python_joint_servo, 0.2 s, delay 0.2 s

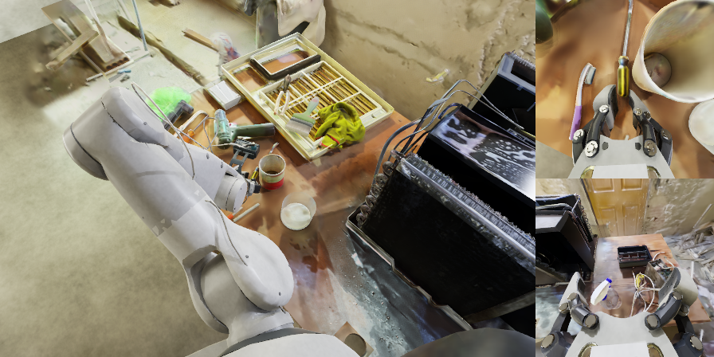R joints -57 -30 107 -122 -17 11 78, 457 -349 401, 93 26 -27, 26 -96 -1, 126. L joints 51 37 17 -126 -34 18 18, 130 621 19, 42 48 -77, 75 -66 0, 18. Camera -22 79 865, 20 52 -83, 93 -36 0
right.servo_j([-0.994, -0.519, 1.866, -2.125, -0.302, 0.183, 1.361])
right.gripper.move(0.126)
left.servo_j([0.886, 0.645, 0.299, -2.206, -0.587, 0.316, 0.318])
left.gripper.move(0.018)

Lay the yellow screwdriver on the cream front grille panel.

left.servo_j([0.906, 0.683, 0.367, -2.240, -0.552, 0.275, 0.375])
left.gripper.move(0.000)
